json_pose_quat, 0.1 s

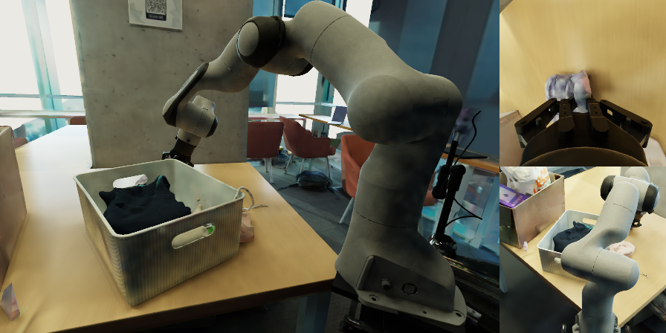R 749 -193 53, 32 26 -91, -70 -58 -42, 10. Camera 17 513 415, 45 -84 -30, -87 -49 5
{"arm": {"position": [0.749, -0.193, 0.053], "rotation": [0.193, -0.885, 0.413, -0.094], "gripper": 0.010}}

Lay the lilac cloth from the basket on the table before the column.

{"arm": {"position": [0.748, -0.194, 0.050], "rotation": [0.196, -0.885, 0.413, -0.092], "gripper": 0.050}}
